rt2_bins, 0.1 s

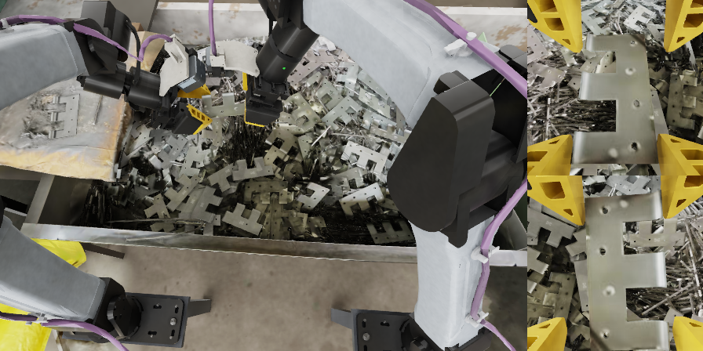R 374 56 237, -8 47 -88, 99 14 -2, 64. L 365 137 227, 15 -77 -61, -98 -18 -2, 51. Camera 53 -3 661, 38 5 -92, 7 -100 -3

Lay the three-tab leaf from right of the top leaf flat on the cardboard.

0 128 123 138 128 128 125 74 128 130 128 127 128 131 141
